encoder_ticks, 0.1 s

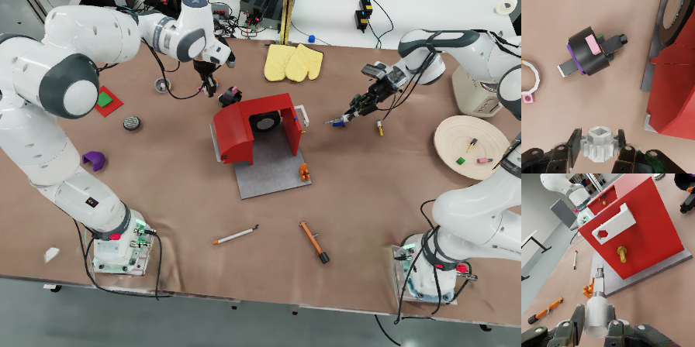R joints -23 34 34 -110 38 101 -98, 451 -248 162, -56 71 -43, 78 28 -55, 24. L joints -30 8 1 -121 1 127 33, 495 279 193, -3 4 -100, -87 -49 0, 39. Camera -283 28 1110, 44 3 -90, 9 -100 1
1783,2439,2435,801,2477,3196,938,24,1711,2134,2064,674,2057,3497,2427,39

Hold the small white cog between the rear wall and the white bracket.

1811,2488,2429,859,2474,3156,1033,0,1688,2137,2042,714,2058,3444,2400,0
